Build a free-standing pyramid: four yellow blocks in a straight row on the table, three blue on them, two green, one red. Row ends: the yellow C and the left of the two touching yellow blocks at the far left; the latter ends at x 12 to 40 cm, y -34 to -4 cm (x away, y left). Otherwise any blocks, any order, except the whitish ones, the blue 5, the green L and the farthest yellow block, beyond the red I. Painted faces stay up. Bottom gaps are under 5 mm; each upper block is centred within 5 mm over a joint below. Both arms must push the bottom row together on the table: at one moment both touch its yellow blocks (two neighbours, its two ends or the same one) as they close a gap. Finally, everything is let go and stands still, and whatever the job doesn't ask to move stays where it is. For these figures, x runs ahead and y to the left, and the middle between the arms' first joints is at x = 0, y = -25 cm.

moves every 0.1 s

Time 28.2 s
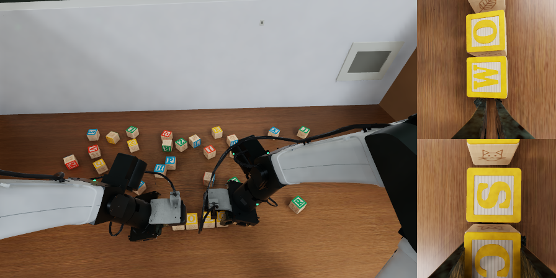C545 R507641315452587495491501600029 L476639314547586522507521403008

R500500500500500500537
R500501500500500500537
R505498502500501500520
R510496504501502500500
R518496505500502500500
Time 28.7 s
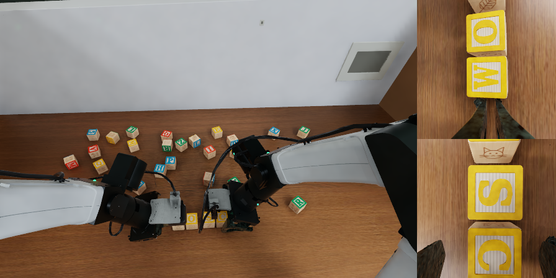C545 R509641315452588494492503600065 L476639314547586522507521403008

R527496507
R526496505501500501500
R521497501501497502500
R511498497501495502500
R504498496502494503500
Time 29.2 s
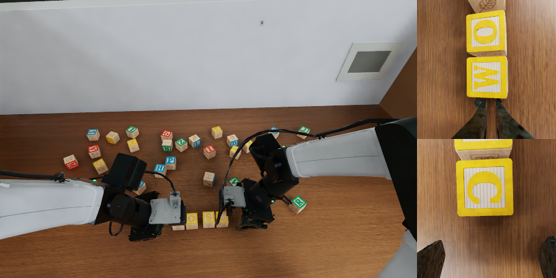C545 R517641317454588493494504600065 L476639314547586522507521403008

R498499496502495503500
R496500495501496502500
R494500495500498502460
R492500497500499502460
R493500497500499502466
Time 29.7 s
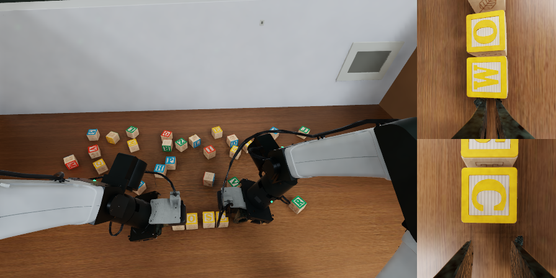C545 R516641316453588493491503600021 L476639314547586522507521403008

R495500497500500502483
R498500498500500502493
R498501497
R498501497
R499501496
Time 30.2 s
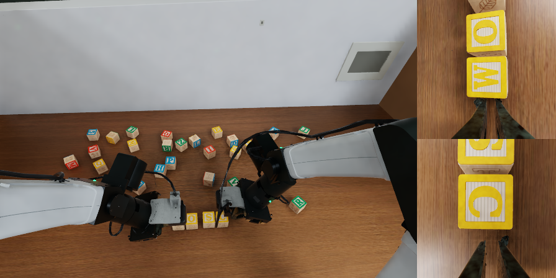C545 R515641317453588494491502600008 L476639314547586522507521403008

R499501495
R500501495
R500502495
R501501496
R501500498
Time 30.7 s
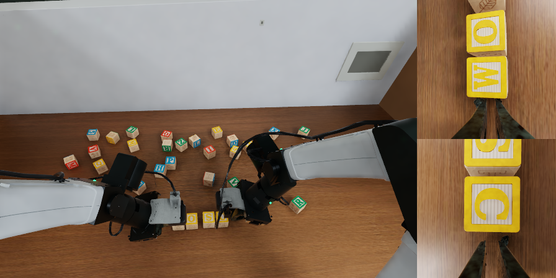C545 R515642316452587493491503600008 L476639314547586522507521403008

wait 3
R498500499 L502500499500501500500
R496500499 L505500498500502500500
R494499499 L507500499
R493499500 L507500500
R493499501 L507500502
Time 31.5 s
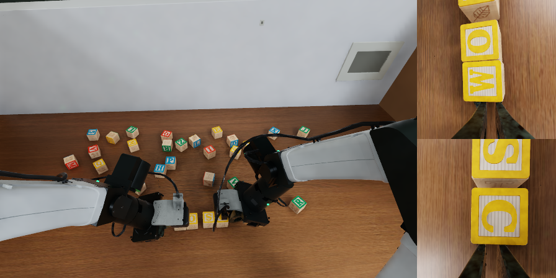C545 R513642315452587492490504599008 L478639313548585521504522402008

R493499502 L506501502
R494499503 L506501504
R494499504 L505501505500497500500
R496499505 L503501505500497501500
R497499505 L500502504499497501500
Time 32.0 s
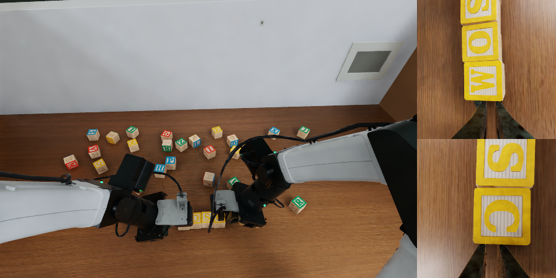C545 R511642314451587492491504599008 L481638313548585522505522403008

R497499505 L500503504
R497499505 L500502504
R498499505 L500502504
R498499506 L500502503
R498499505 L500501504
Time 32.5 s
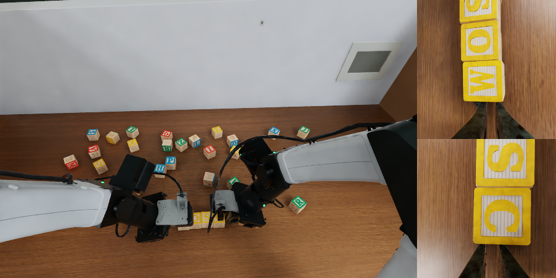C545 R511642314452587492491504599008 L480639313548585521506521402008

R498499505 L501500504
R498499505 L501499503
R498499504 L501499502
R499499503 L501499502
hold
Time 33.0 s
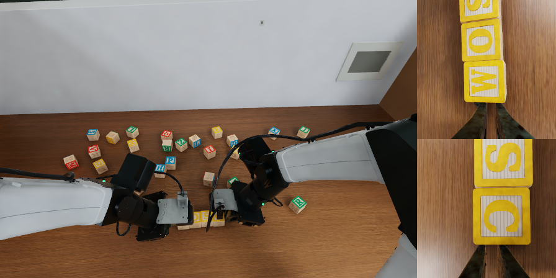C545 R511642315452588493491503600008 L480639314547586522507521403008

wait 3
R504495503500501501500 L497492505503499499500
R508490506501502501500 L492485510505497498500
R514483507 L484477513506496498500
R521478507503502501500 L477470514506496498500
R528471511505505502500 L473469511505496499500
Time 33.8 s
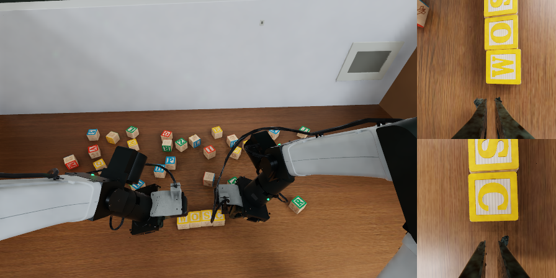C545 R515638317452587493494505600008 L476634317547584527511524404008

R532467515506508502500 L473472508504496499500
R532470521505515502500 L478478508500492498500
R531475524504520501500 L484482510497488497500
R527482529502526501500 L490486518495480495506
R525485533500531501500 L492488526494473494506
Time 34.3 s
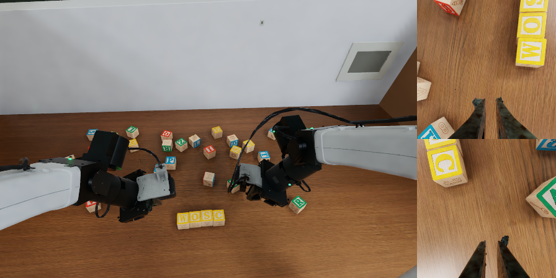C545 R525630327450586507517501599008 L471625323546583532525523406012

R524488540500534501511 L493492533493466494513
R524490543499537500511 L492496538492463494510
R525494545498538500514 L491498540491460494514
R526499544497540500509 L493498541492459494510
R528500545496541500513 L493499542493458494514
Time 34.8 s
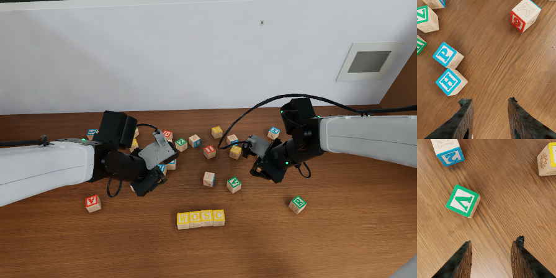C545 R531626346456584530556500583029 L470622341537581546564513424034

R529500545497542500510 L491501543493457495510
R530500547498542500514 L488507540492457495512
R531502547497543500510 L487511537492457496508
R532508543497542500510 L483516526493459497500
R532511540498541500506 L481518517494461497500
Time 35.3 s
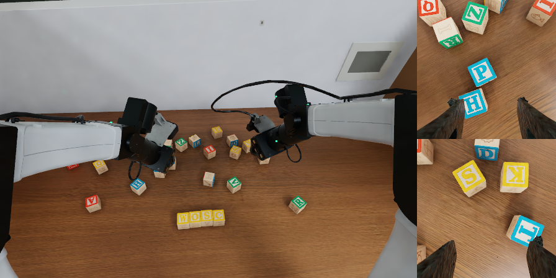C545 R537626366472584547587502548050 L469624356520583552592502462048

R529515527498537499500 L479520507495467499500
R526515519499533499500 L479520504496473500500
R522515512500526498500 L484512504499481501500
R519514510501520498500 L488505506501487501500
R515510505501513498500 L490502503502492502500
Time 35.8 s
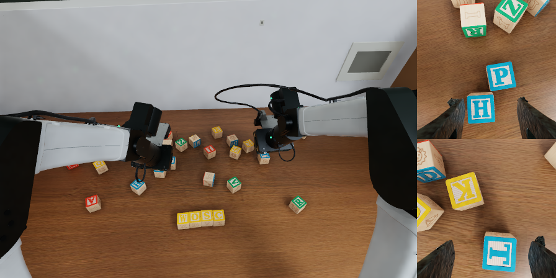C545 R543631374487584553598504519051 L465628359510583554599497486048

R511506501500508498500 L491503501501495503500
R509504498499505497500 L491505498499496503500
R509505498499504497500 L491506497498497503500
R509504498499504497500 L491506497499497504500
R508505497499503497500 L491506497499497504500
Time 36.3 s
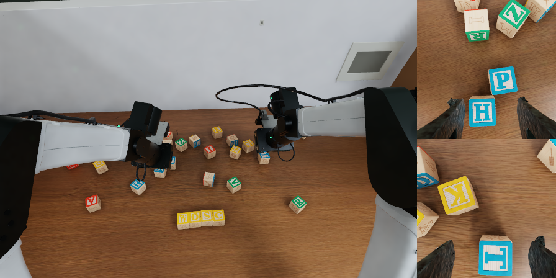C545 R544632374489583554599504515051 L465628360509583556599498488048

R507504497499502497500 L492506497498498503500
R505504497 L494506496498498502500
R504504497 L496505496
R502504497 L496504497
R501504497 L497504497
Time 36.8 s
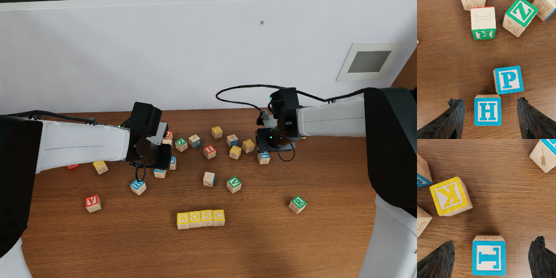C545 R545632374492584554599502513051 L463628360506583555599500489048

R500504497 L498504497
R500504497 L499503498
R500503497 L499503498
R500502498 L499502498
hold
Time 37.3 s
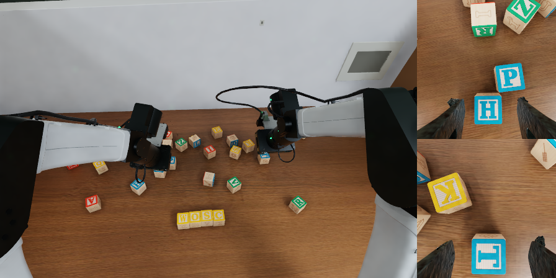C545 R545632374492584554599502513051 L463629359506584555599500490048

hold
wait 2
L499506500499500500500
L498513499497500501500
L498519497496500501500
L499521497496500501500
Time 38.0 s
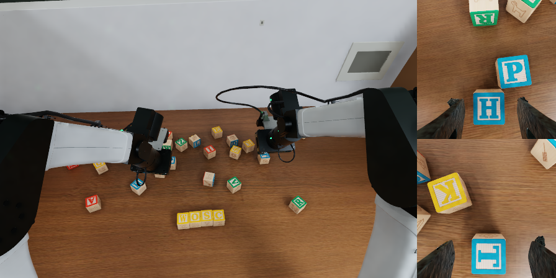C545 R545632374492584554599502513051 L463634358505586551599500490048

L499517498496500501500
L499515499497500501500
L500508501
L500502502
L500499503
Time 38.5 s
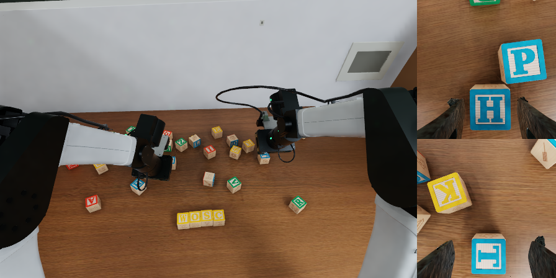C545 R545632374492584554599501513051 L463639357504588547599501489048

L500498503
L500498503
L500498503
L500498503
L500498503
L500499502
L500499502
hold
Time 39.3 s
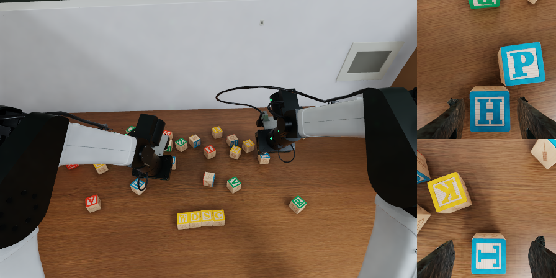C545 R545632374492584554599501513051 L463639357504588548599501489048

hold
hold
L500499502500500500471
L500498502500500500471
L501488506503500499487
L502478510505500499491
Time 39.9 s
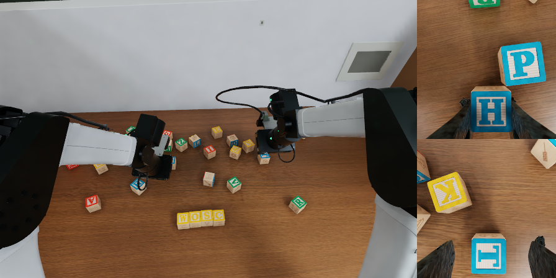C545 R545632374492584554599501513051 L463639357504588548599501490030

L503464512506500498491
L504449515508500498491
L503439508508502498490
L502434501509504498490
L509443485506514499490
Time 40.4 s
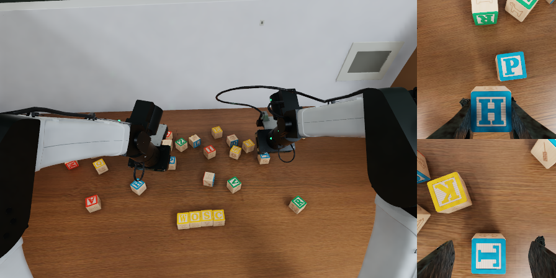C545 R545632374492584554599501513051 L462627356504587549599502488030

L516456473503524499490
L525469464502533500490
L531481457501539500490
L535490453500543500490
L540492453501545499490
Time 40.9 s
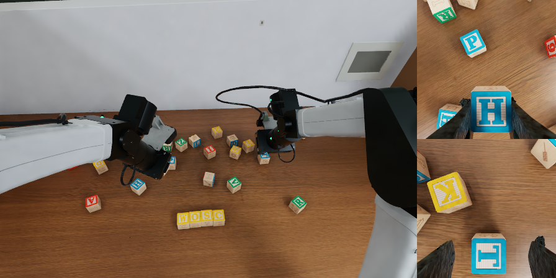C545 R545632374492584554599501513051 L470619344520588543588503453030

L541492453502545498490
L541492452503545497490
L541498451502545497490
L541503450501545497490
L538510455500543497490
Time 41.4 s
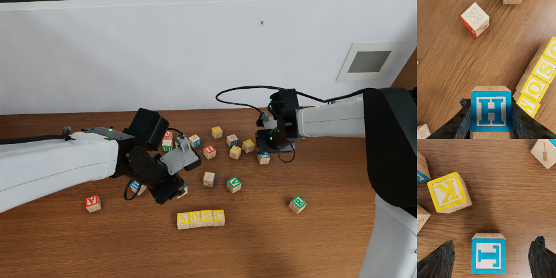C545 R545632374492584554599501513051 L484621328539588526554502416030

L534513461500541497490
L528513471500536497490
L523514477500531497490
L520511484502525496490
L521507489504520495490
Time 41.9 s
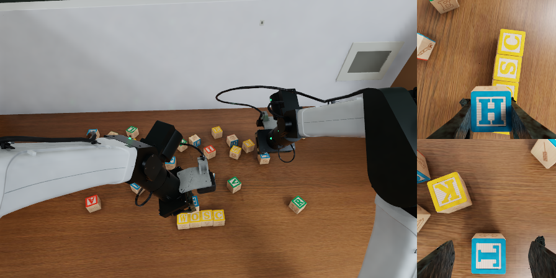C545 R545632374492584554599501513051 L492627321545588512522502403030

L518502491503514495490
L512501489500510496490
L508500489499507496490
L507500490499505497490
L507500490498504497490
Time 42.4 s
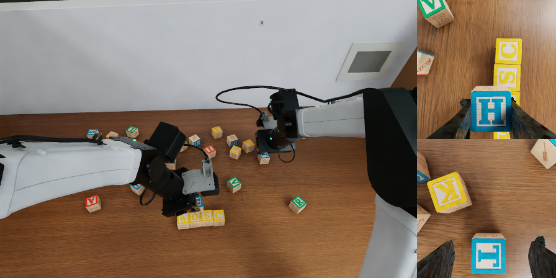C545 R545632374492584554599501513051 L494628321548587511514506401030

L506500490498504497490
L505499491498504497490
L504499494499503498490
L503499497
L501499498
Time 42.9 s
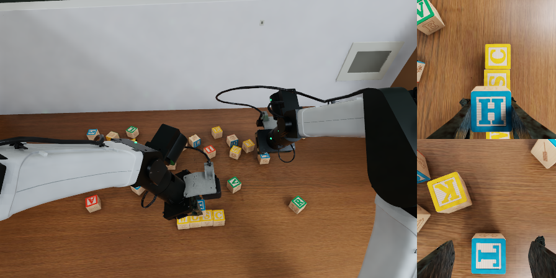C545 R545632374492584554599501513051 L496628318551586508510504401030

hold
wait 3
R499507498499500500500 L501501499500500501490
R498513497497500500500 L502504497499501501490
R499519495495500500500 L503506496498501502490
R499522495495500499500 L502508496498501502490
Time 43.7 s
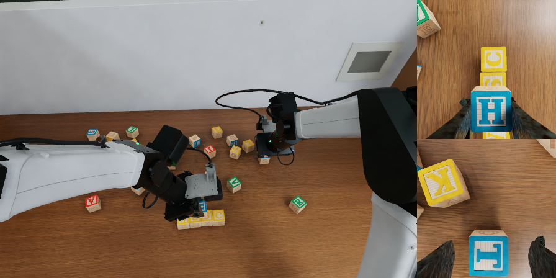C545 R546636372492586550599501513051 L497628317551586507508503400030

R500520496495500499500 L500508497498500503490
R500518496496500500500 L498508499498500503490
R499511498 L498507500498499502490
R499505500 L498506501
L498505501
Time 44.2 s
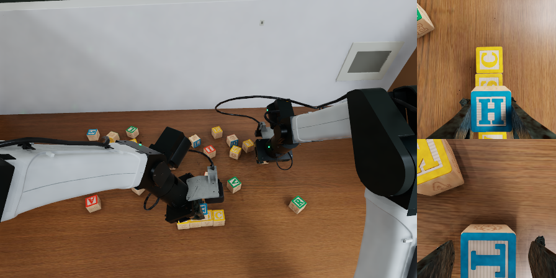C545 R546642371493588546599501513051 L497629317551586506508502400030

L498504501
L498503501
L498502502
L499501502
R499499502 L499500502
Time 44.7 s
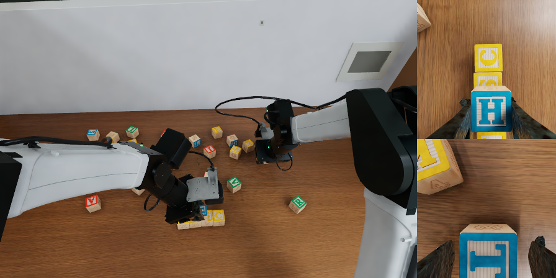C545 R546642371493588546599501513051 L497630316550587505508501400030

R500499502 L499499502
R500498502 L500499502
R500499501 L500499502
L500499502
L500499502
L500499502
L501499501
R500499501500500500468 L501499501501500500537
